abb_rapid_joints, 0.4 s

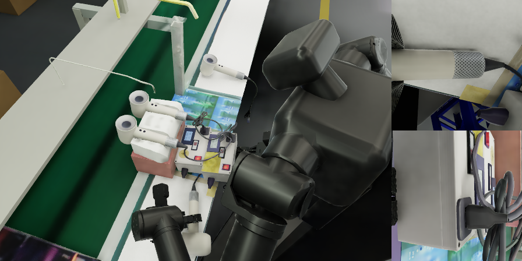R joints 39 -23 26 -96 -4 -16 -11, 234 -112 19, 83 33 -45, 38 -93 1, 0. L joints 11 52 -18 -115 20 62 -53, 195 225 28, -19 -54 -82, -67 -55 51, 39. Camera -14 481 1074, 35 -46 -81, -80 -60 -1
T_ROB_R: MoveAbsJ [38.8,-23.5,25.8,-96.3,-3.9,-16.5,-10.6], vmax, fine, tool0;
T_ROB_R: g_MoveTo 0.0;
T_ROB_L: MoveAbsJ [11.2,52.4,-17.9,-115.2,19.6,61.8,-52.8], vmax, fine, tool0;
T_ROB_L: g_MoveTo 39.3;

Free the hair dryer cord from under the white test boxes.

T_ROB_R: MoveAbsJ [38.7,-23.4,25.8,-97.5,-3.8,-17.4,-10.7], vmax, fine, tool0;
T_ROB_L: g_MoveTo 0.0;
